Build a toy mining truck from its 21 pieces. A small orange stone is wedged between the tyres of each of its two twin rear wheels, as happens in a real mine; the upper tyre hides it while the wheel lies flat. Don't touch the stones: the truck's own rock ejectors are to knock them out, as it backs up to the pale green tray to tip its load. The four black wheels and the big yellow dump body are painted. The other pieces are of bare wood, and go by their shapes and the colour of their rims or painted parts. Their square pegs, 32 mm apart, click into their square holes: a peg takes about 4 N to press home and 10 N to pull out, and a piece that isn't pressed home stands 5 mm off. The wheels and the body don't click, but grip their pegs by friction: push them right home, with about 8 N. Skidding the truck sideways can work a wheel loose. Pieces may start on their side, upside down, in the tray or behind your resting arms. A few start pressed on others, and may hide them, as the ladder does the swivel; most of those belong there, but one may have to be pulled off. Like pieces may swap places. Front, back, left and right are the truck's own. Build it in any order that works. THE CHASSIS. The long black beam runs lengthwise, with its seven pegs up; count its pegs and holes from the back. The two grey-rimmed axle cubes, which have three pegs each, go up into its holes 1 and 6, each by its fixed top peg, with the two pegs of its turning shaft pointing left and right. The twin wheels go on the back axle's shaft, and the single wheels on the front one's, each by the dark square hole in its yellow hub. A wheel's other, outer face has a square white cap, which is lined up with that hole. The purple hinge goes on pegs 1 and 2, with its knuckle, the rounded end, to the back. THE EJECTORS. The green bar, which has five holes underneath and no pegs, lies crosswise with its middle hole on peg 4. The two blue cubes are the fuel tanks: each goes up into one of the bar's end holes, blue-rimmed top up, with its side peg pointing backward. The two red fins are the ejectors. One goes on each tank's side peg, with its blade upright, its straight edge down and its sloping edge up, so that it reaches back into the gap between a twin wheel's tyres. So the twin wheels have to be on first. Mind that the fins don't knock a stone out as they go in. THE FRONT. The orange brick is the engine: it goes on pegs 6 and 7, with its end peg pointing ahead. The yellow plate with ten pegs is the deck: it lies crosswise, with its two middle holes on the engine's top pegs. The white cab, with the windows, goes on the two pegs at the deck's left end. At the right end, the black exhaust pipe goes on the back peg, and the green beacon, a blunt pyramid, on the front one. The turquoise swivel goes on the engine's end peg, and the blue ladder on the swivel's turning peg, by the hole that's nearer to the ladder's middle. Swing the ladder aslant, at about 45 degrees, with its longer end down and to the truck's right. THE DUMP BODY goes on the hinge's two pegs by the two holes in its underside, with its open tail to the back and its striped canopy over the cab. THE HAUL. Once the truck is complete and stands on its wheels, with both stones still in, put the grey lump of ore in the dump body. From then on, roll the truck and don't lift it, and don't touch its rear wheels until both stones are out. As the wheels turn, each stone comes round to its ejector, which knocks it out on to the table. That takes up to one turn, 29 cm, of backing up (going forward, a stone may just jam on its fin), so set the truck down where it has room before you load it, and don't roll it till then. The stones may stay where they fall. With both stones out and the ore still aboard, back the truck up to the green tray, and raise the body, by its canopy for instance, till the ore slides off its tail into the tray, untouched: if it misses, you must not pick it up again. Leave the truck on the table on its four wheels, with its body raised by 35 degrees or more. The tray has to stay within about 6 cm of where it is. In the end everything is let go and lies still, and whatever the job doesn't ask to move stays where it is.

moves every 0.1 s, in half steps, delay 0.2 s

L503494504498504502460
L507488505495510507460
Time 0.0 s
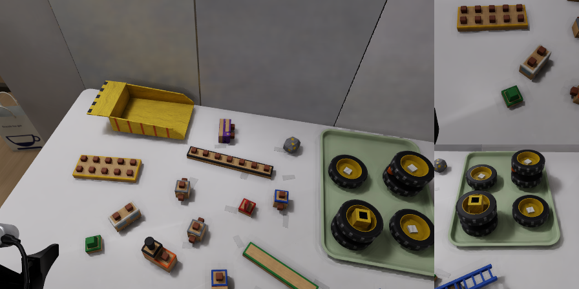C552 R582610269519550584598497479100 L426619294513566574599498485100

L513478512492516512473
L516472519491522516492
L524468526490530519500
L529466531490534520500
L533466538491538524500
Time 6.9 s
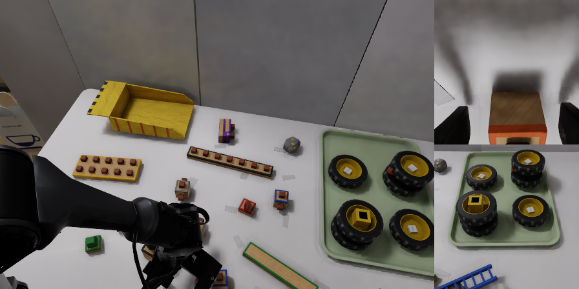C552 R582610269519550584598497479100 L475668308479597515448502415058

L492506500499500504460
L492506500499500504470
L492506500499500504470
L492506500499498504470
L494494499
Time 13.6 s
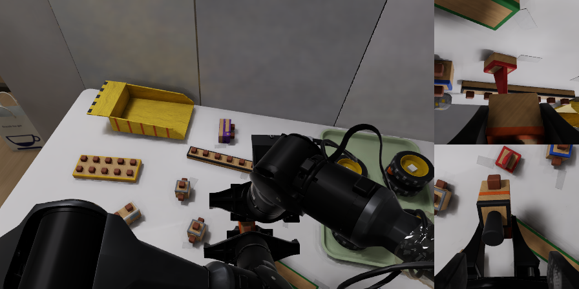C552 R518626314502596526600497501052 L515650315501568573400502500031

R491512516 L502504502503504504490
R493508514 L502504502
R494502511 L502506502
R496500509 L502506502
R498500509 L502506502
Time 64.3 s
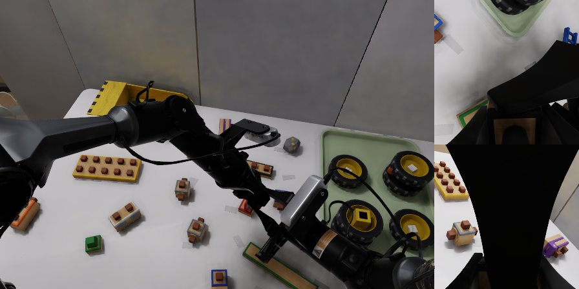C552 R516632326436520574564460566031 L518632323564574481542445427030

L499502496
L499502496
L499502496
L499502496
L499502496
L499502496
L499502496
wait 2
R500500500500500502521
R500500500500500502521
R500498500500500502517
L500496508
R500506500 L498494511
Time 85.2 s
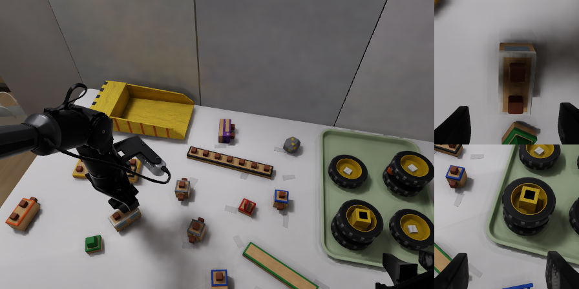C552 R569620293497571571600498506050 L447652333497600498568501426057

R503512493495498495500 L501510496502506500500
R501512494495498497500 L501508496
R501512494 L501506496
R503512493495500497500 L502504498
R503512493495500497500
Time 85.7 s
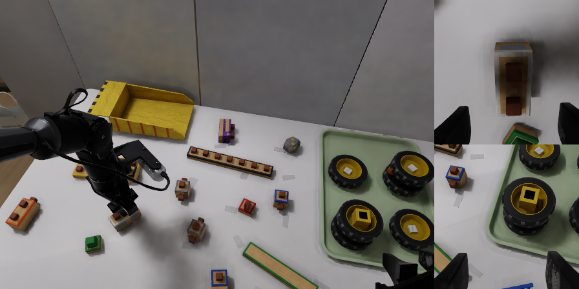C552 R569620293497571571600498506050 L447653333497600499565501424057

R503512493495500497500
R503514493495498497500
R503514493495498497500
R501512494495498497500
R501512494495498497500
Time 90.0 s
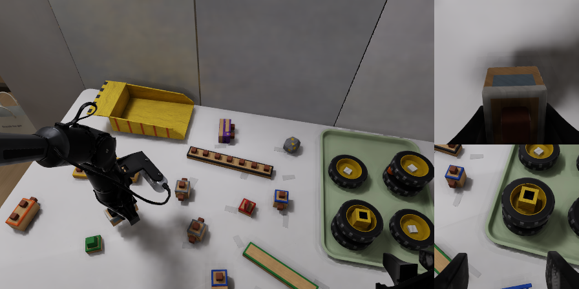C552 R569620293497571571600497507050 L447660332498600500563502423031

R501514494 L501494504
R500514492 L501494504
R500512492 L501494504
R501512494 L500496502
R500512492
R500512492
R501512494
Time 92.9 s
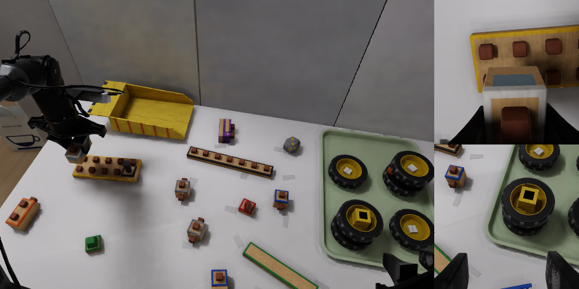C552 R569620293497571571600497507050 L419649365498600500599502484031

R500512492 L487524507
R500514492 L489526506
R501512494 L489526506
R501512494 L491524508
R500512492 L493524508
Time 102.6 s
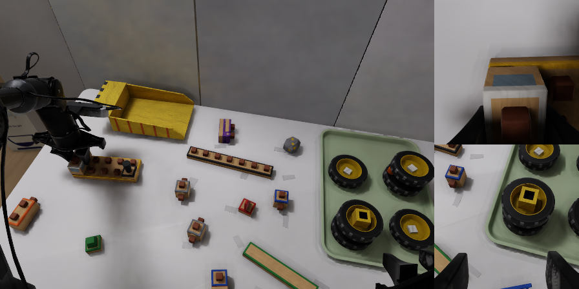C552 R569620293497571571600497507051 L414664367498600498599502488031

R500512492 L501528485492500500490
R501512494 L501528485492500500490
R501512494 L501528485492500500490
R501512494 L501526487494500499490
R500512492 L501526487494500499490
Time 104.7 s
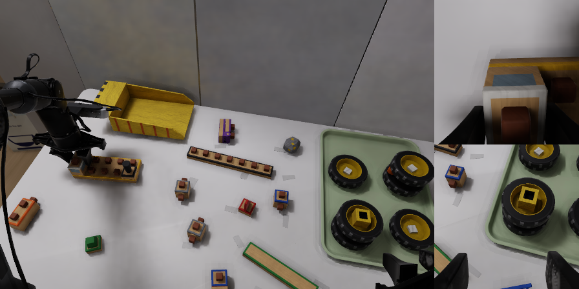C552 R569620293497571571600497507051 L414665367498600498599501488038

R500512492
R501514494
R501512494
R500512492
R501512494
R501512494
R500512492
R501512494
R501514494
R500512492
R500512492
R501512494
R501514494
R501512494
R501512494 L500484500
R503512493 L502470500
R503512493 L509444492
R501512494 L514424487500496500500
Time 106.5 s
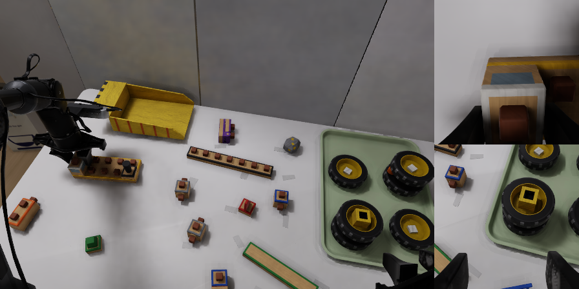C552 R569620293497571571600497507051 L414664367498600499599502488038

R501512494 L527432464498492498500
R501512494 L537450445498486498500
R500514492 L541470434498484498500
R500512492 L542482426498482498500
R501512494 L539486424498482500500
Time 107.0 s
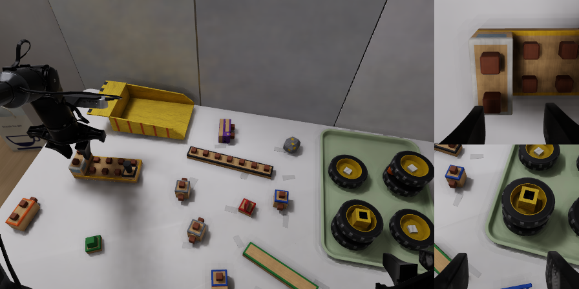C552 R569620293497571571600497507051 L419652361499600500600501491038

R501514494 L537488425498482500500
R500514492 L533492424500482500520
R500512492 L529496422500482500520
R501512494 L525498423502482500509
R501512494 L522502422502482500500
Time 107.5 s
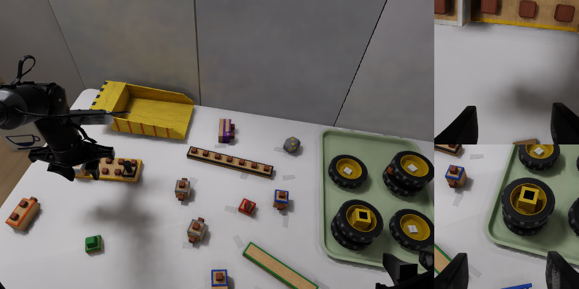C552 R569620293497571571600497507051 L427649346499600497600501501047

R501512494 L520504420502482500500
R500512492 L515506434500486500500
R500512492 L510508441500486500500
R501512494 L507508447500488500500
R501514494 L507508454500488500500
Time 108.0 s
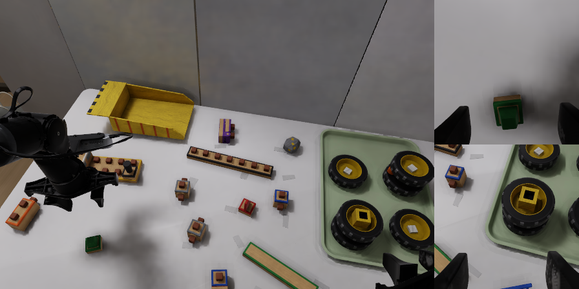C552 R569620293497571571600497507051 L432649328499600498599501512057

R501512494 L504506471500492500500
R500512492 L502508479500494500500
R501512494 L502510481502494500500
R501512494 L502512481
R500514492 L501512484
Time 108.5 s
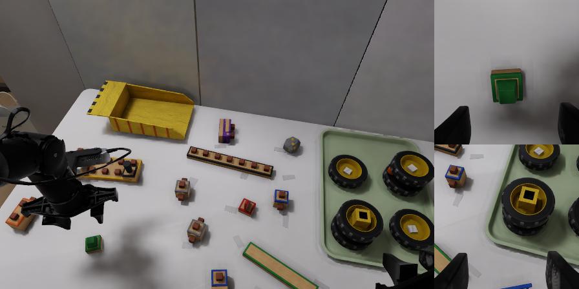C552 R569620293497571571600497507051 L433651319499600497598501518057

R501512494 L499510488500496500500
R501512494 L500510492
R500512492 L500512492
R501512494 L501514494500496500500
R501512494 L501510496
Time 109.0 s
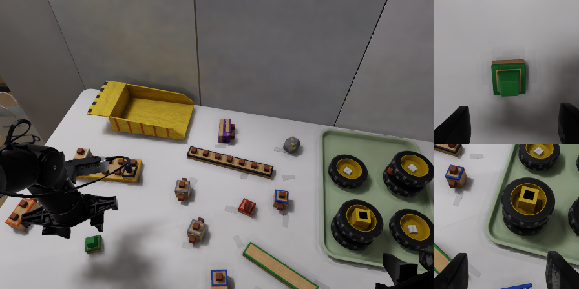C552 R569620293497571571600497507051 L433653316499600498598501519057

R500512492 L500506498
R501512494 L500504500
R501512494
R500512492
R501512494
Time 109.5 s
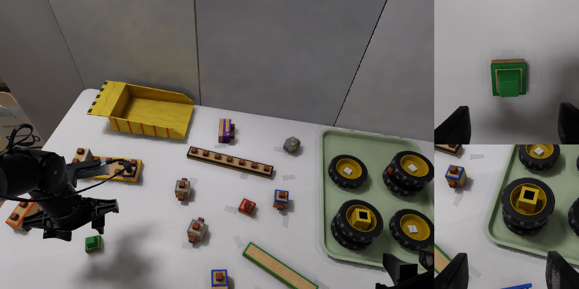C552 R569620293497571571600497507051 L433655315499600499598501520057

R501512494
R501512494
R500512492
R500512492
R501512494
R501512494
R501512494
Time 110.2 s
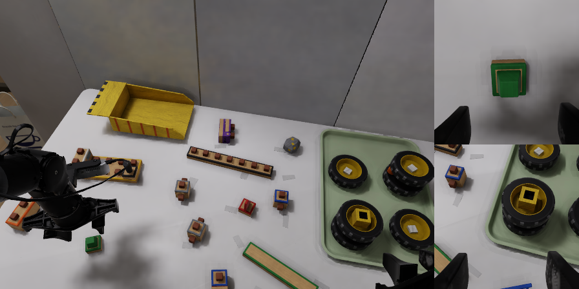C552 R569620293497571571600497507051 L433655315499600498598501521057

R501512494
R501512494 L498514500
R501512494 L498530500
R500512492 L496544501
R501512494 L496550501
R501514494 L496548503
R501512494 L496544503
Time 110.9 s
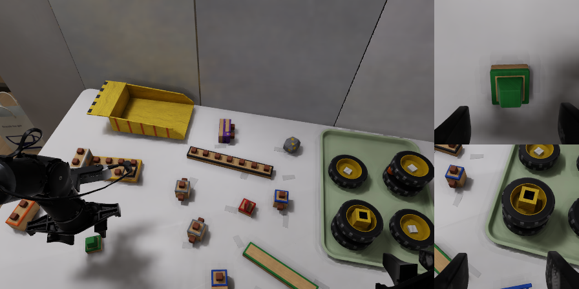C552 R569620293497571571600497507051 L433659315499600498598501521057

R501512494 L496538503
R501512494 L498532502
R501512494 L498524500
R501512494 L498520500
R503512493 L498512500
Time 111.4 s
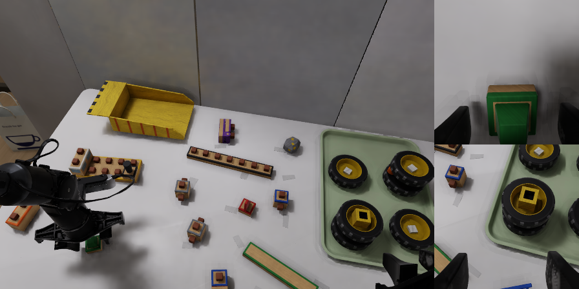C552 R569620293497571571600497507051 L433668315499600498598501522057

R503512493 L498506500
R501512494 L498502498500502502460
R501512494 L498500498500502502460
R501512494 L498500498500502500460
R501510494 L498500498500502500470
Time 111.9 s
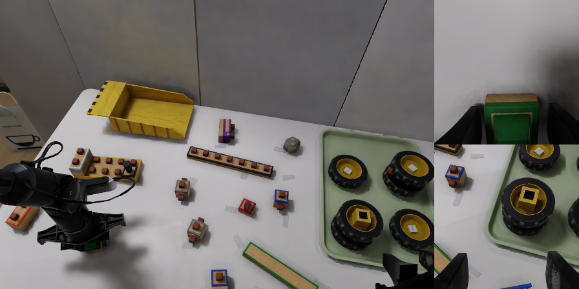C552 R569620293497571571600497507051 L433670316499600498598501522037

R501508494 L498500498500502500470
R501508494 L498500498500502500470
R501508494 L498490498
R501508496 L499480496
R501508496 L500464498
R501508496 L498452498
R501508496 L498452502
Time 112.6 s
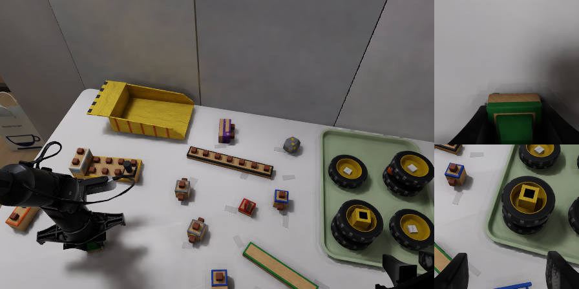C552 R569621293497571570600497507051 L433670316499600499598501522031

R501508496 L498454502
R501508496 L498468502
R501506496 L496480503
R501506496 L497488505
R501506496 L499490506
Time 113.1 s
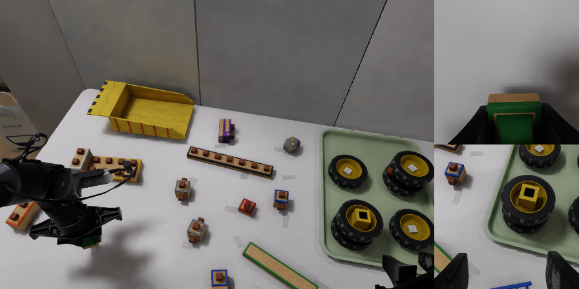C552 R569621293497571570600497508051 L433662315500600498598501522031

R501506496 L499490506
R501506496 L499490506
R501504496 L497492507
R501504496 L497492507
R501504496 L497490507
R502504498 L499490506
R500504498 L499492506
R500504498 L499492506
R500504498 L497492505
R502504498 L503484514
R502504498 L506476521504504499490
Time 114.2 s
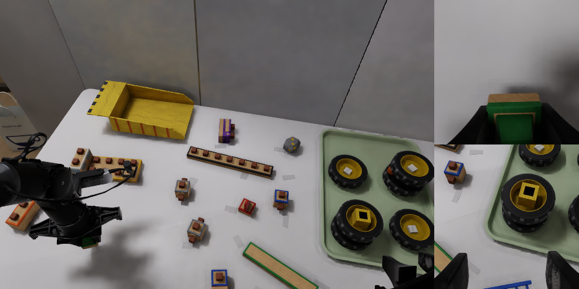C552 R569621293497571570600497507051 L433662315500600498598501522031

R499504496 L511464545510506498490
R500504498 L513456563514508497490
R500504498 L511464551512508498490
R502504498 L512464555510510500490
R499504496 L513464563508510500490
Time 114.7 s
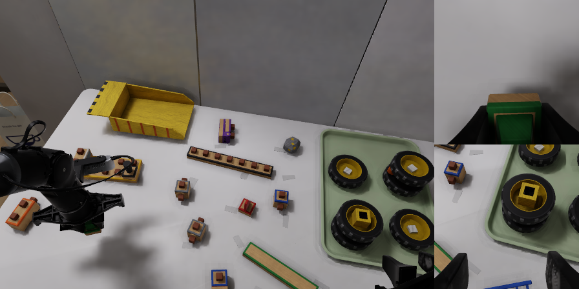C552 R569621293497571570600497507051 L434658321500600501598499521031

R499504496 L515460572508512500490
R500504498 L514462577506514501490
R502504498 L514464577504516501490
R502504498 L514466577505518503490
R499504496 L515470579503518504490
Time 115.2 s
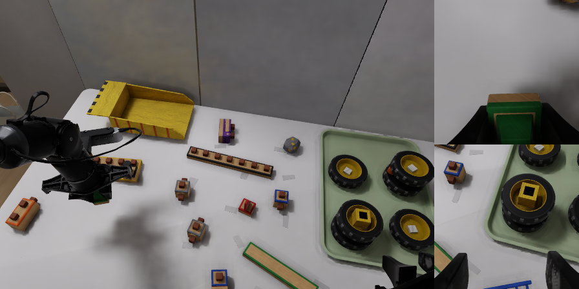C552 R569621293497571570600497507051 L438651336502600509599497515031

R500504498 L517474580501518504490
R500504498 L516478578499520504490
R502504498 L515488579495522505490
R500504498 L515498579493524508490
R499504496 L511502563493520506490
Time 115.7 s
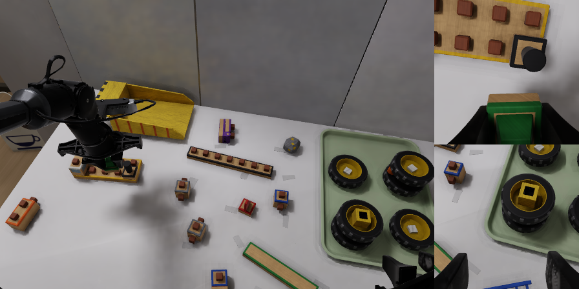C552 R569621293497571570600497507051 L442647353502599510600497505031

R499504496 L508514547491518506490
R500504498 L505520536489518506490
R502504498 L505522532489516506490
R502504498 L502514520493512506490
R499504496 L501512512497508505490
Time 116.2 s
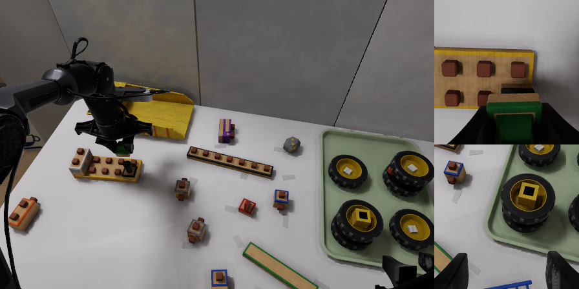C552 R569621293497571570600497507051 L444650365501600504600499495031

R500504498 L499512506498508502490
R500504498 L501512506498506502490
R499504496 L501510506500506502490
R499504496 L500506508
R500504498 L502506508
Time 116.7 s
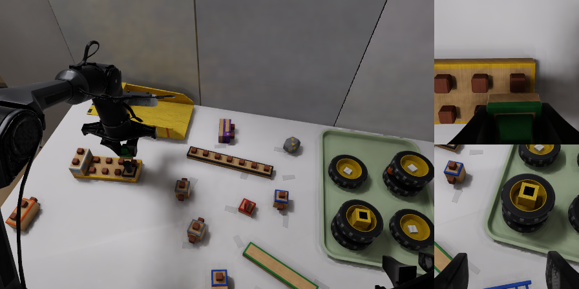C552 R569621293497571570600497507051 L445656367499600498600501490031

R502504498 L502508508
R502504498 L501506506
R499504496 L499502504
R500504498
R500504498
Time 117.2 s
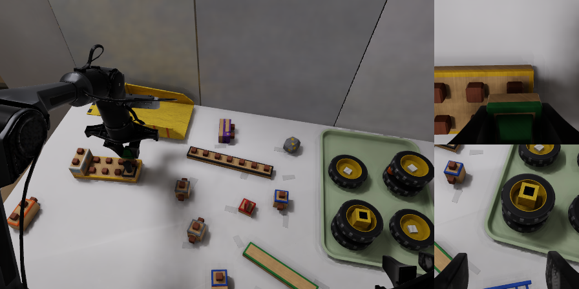C552 R569621293497571570600497507051 L446658367499600499599501490031

R499504496
R499504496 L498496502
R500504498
R500504498
R500504498
R499502496
R502504498
R502504498
R499504496
R500504498
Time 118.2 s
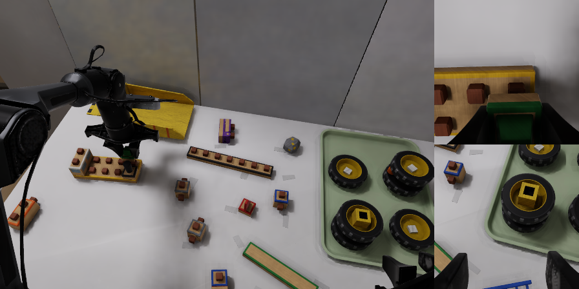C552 R569621293497571570600497507051 L446658368499600499599501488031

R500504498 L502506502
R499504496 L504512501
R499504496 L506516501
R500504498 L505522497498498500490
R500504498 L503526495
R499504496 L501520496
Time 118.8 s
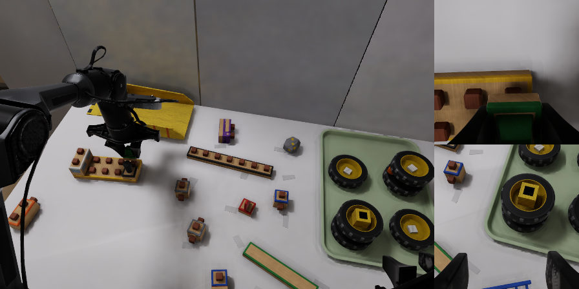C552 R569621293497571570600497507051 L446659368499600500599501488031

R500504498 L499518496
R500504498 L499518496
R499502496 L499516496
R500502498 L499512496
R500504498 L499510494
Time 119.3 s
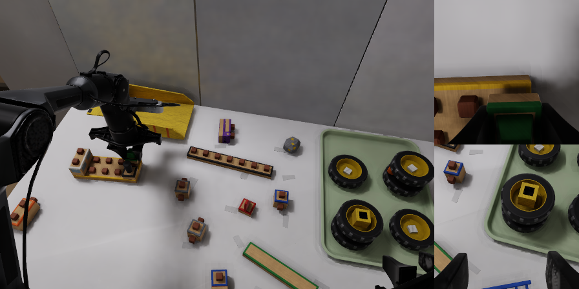C552 R569621293497571570600497507051 L447662368499600500599501487031

R499504496 L499508494
L499508496
L499506496
R500504498 L499506496
R500504498 L499506496
L499506496
L499506496
L499506496
L500504498
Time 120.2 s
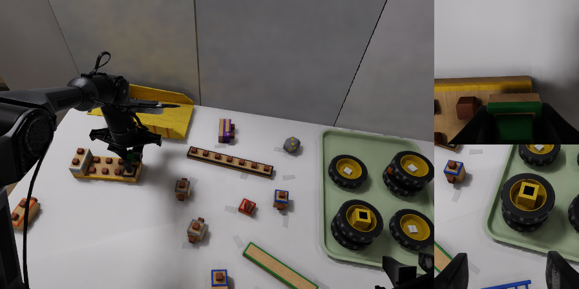C552 R569622293497572570600497507051 L447662368499600500599501488031

L500504498
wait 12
L498500500
hold
L498502500
L498504500
L498506500
L498508500
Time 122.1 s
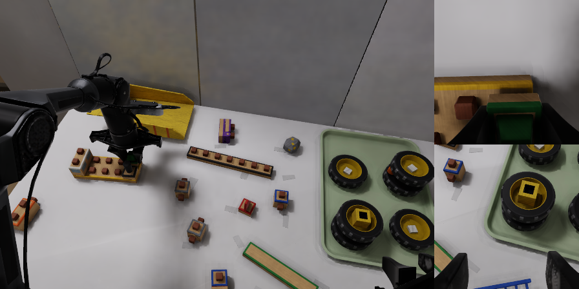C552 R569622293497572569600496508051 L447663368498600499599501488031

L498508500
L498510500
L500510500
L500506500
hold
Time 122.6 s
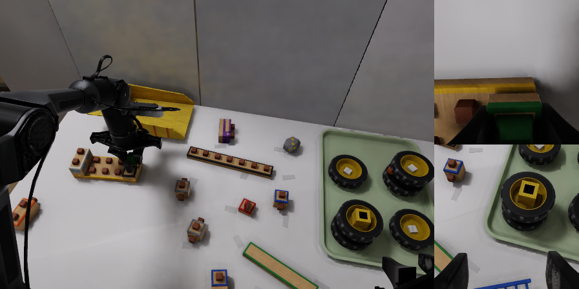C552 R569622293497572569600496508051 L447665367498600499599502488031

hold
L500502500
L500506498
L500508498498500500490
L499510496
L499512496
L499514494
L499518494
L500520492496500501490
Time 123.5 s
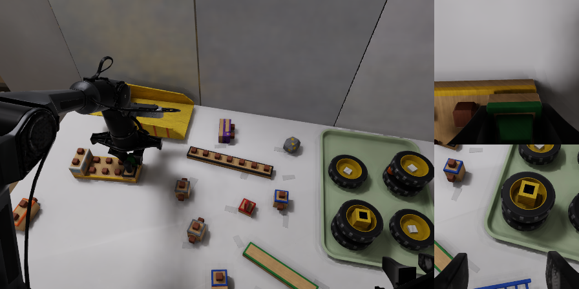C552 R569622293497572569600496508051 L447665368498600499599502488031

L500520492
L500522492494500501490
L500522490494500501490
L500522490494500501490
L500520490
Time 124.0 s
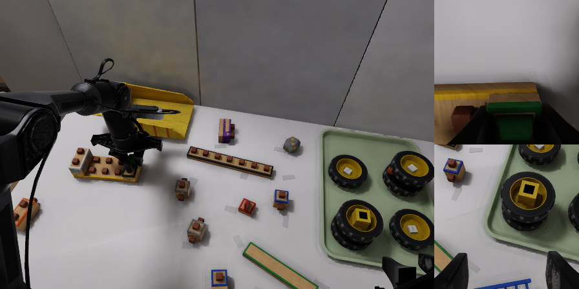C552 R569622293497572569600496508051 L447666367498600499599502488031

L500520490
L500520490
L500520490
L500520490
L500520490
L500520490
L500520490
L500520490
L500520490
L500520490
L500520490
L500520490
L500520490
L500520490
L500520490
L500520490
L501508496498500500490
L502496500500500500490
L502498500500500500514
L502500500500500500506
hold
L500496500
L500496502
L502496502
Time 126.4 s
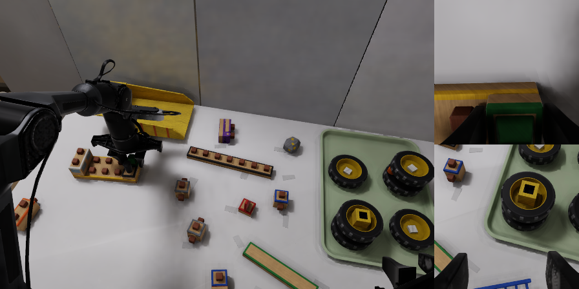C552 R569622293497572569600496508051 L446667367497600499599502488036

L502496500
L502496502
L502496502
L502496502
L502496502
L502496502
L502496502
L500496500
L502496500
L500496502
L500496500
hold
L502496500
L502496500
L502482500
L502470500
L503442493500496498500
L504414491500492498500
L513416485499478496500
L522432477498464492500
L529452473498456490500
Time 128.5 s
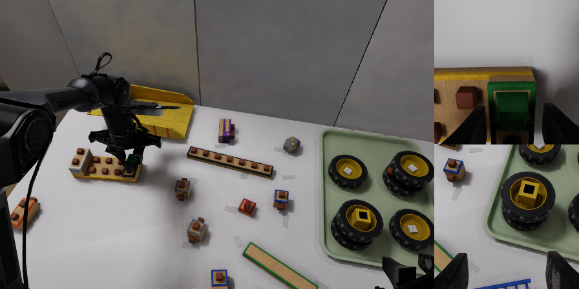C552 R569622293497572569600496508051 L447660366497600498599502490036

L532464475496452491500
L532472477494452491521
L533476481492452491521
L534478485492452491511
L535478491492452491500
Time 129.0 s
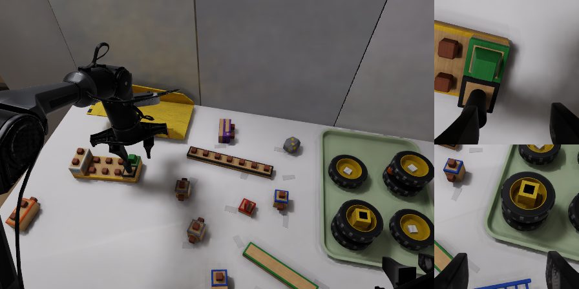C552 R569622293497572569600496508051 L453654362503600496598498520051

L538480498494452491500
L539484502492452491500
L542492505490452492500
L542498507488452492500
L545502511488452492500
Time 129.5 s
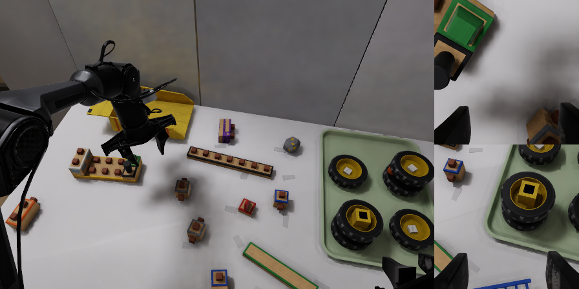C552 R569622293497572569600496508051 L460652360508599493588496548057

L548504514488452492500
L552508522486454493500
L553510528486454493500
L554512532489456494500
L554512534489458494500
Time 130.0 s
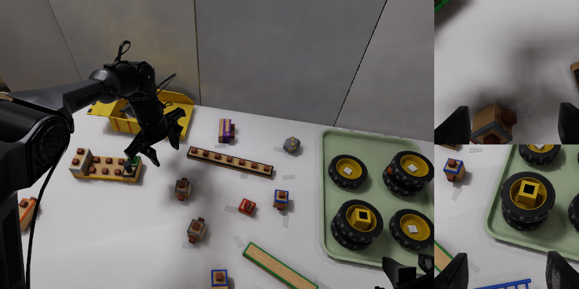C552 R569622293497572569600496508051 L471654364516598490565498576057

L550512534492464493500
L543510530492470493500
L532504524495478495500
L525500519497482495500
L522498518497488496500
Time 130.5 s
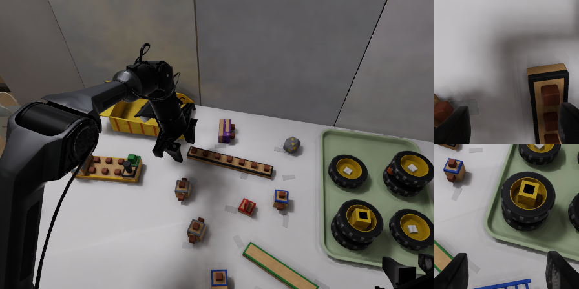C552 R569622293497572569600496508051 L481659371521597489543500590057

L520498516499490496500
L517498513499492496500
L512496510499494496500
L513494512499494496500
L513494514499494496500
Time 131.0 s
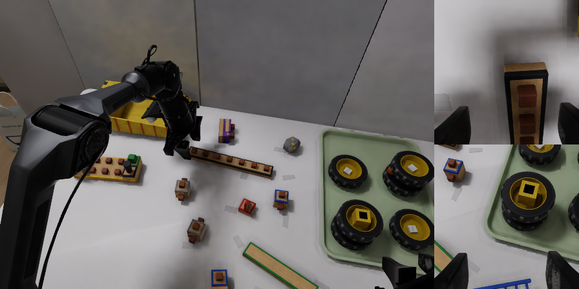C552 R569622293497572569600496508051 L484661375523597490535501594057

L513494514499494496500
L510494508
L505492503
L502490500
L502488500
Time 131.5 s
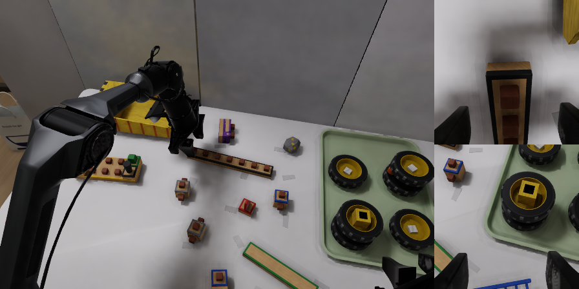C552 R569622293497572569600496508051 L486662377525596492532500595057

L502488500
L502490500
L502490500
L502490500
L502490500
L502490500
L502490500
L500494500
L498496500
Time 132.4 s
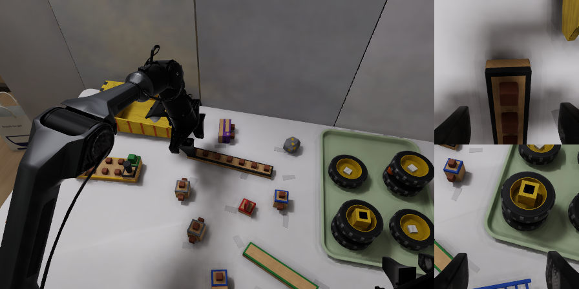C552 R569622293497572569600496508051 L487662377525596491532500595057

L498496500
L498496500
L498496500
L498496500
L498496500
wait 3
L502512500
L504528499
L506538499
L508542498
L508540498
L510534498
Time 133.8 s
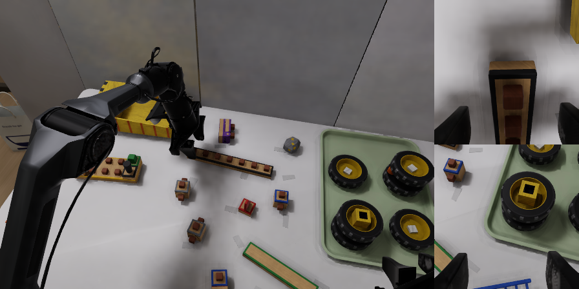C552 R569622293497572569600496508051 L487664376526596490531501595057

L508524498
L506518499
L504514499502502500460
L502514500502502500460
L502514500500502500460
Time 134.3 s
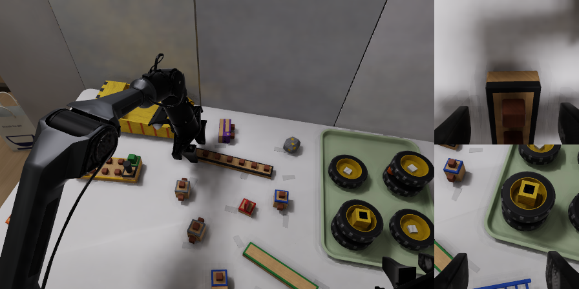C552 R569622293497572569600496508051 L488667376526596490531501595050

L502510500500502500470
L502510500500502500470
L502510500502502500470
L504502497
L503492495500502502490
L503478495
